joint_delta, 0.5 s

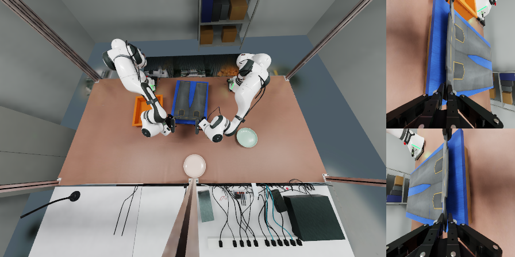R joints 27 34 -5 -97 38 98 -72, 439 -168 140, -61 37 -71, 74 -6 -67, 12. L joints -14 53 -26 -71 -13 92 55, 460 82 134, -66 -25 -70, -74 6 67, 12. Camera 869 25 1051, -34 -2 -94, 0 100 -2

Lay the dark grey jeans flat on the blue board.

R501496499492499503500488 L504497496494500501502488
